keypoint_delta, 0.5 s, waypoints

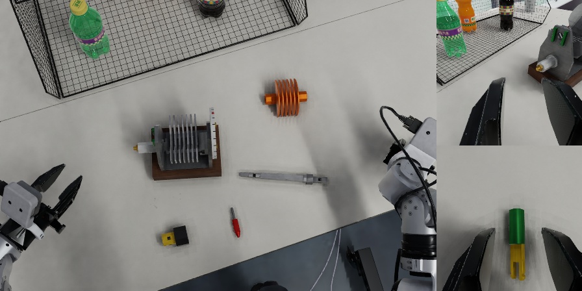R 355 893 286, 43 70 57, 81 -2 -58, 40. L -238 791 211, 54 20 82, 84 1 -55, 31. Camera 917, 0 95 31, 100 0 0

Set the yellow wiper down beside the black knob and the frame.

R505510508533499476469501523 L500500500496500503504500498
